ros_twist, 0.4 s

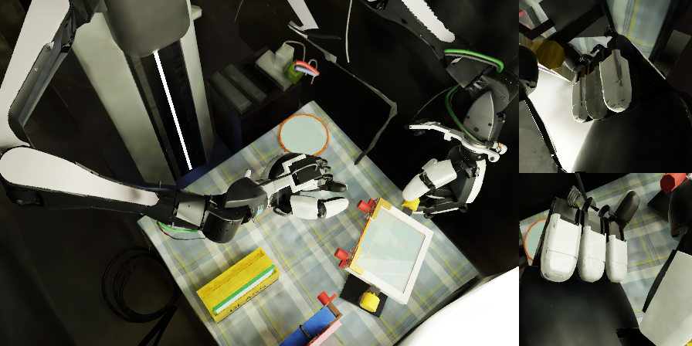R 467 70 150, 82 40 -41, 58 -64 51, 32, tips 45 101 67, 46 43 73, 24 75 6, 38 73 -9, 50 73 -26. L 553 178 121, 20 -97 -11, 43 19 -88, 25, tips 38 -97 71, 39 -45 74, 23 -73 11, 38 -72 -3, 48 -73 -18. Camera 631 -245 924, -34 26 -90, 61 79 0

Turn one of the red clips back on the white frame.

right_twist: {linear: {x: 0.039, y: 0.047, z: -0.005}, angular: {x: 0.99, y: 0.72, z: -0.69}}
right_gripper: {position: 0.038}
right_thumb: {thumb_x: 0.000, thumb_y: 0.000, thumb_z: 0.000}
right_index: {index_x: 0.000, index_y: 0.000, index_z: 0.000}
right_middle: {middle_x: 0.000, middle_y: 0.000, middle_z: 0.000}
right_ring: {ring_x: 0.000, ring_y: 0.000, ring_z: 0.000}
right_little: {little_x: 0.000, little_y: 0.000, little_z: 0.000}
left_twist: {linear: {x: 0.000, y: 0.000, z: 0.000}, angular: {x: 0.00, y: 0.00, z: 0.00}}
left_gripper: {position: 0.000}
left_thumb: {thumb_x: 0.000, thumb_y: 0.000, thumb_z: 0.000}
left_index: {index_x: 0.000, index_y: 0.000, index_z: 0.000}
left_middle: {middle_x: 0.000, middle_y: 0.000, middle_z: 0.000}
left_ring: {ring_x: 0.000, ring_y: 0.000, ring_z: 0.000}
left_little: {little_x: 0.000, little_y: 0.000, little_z: 0.000}
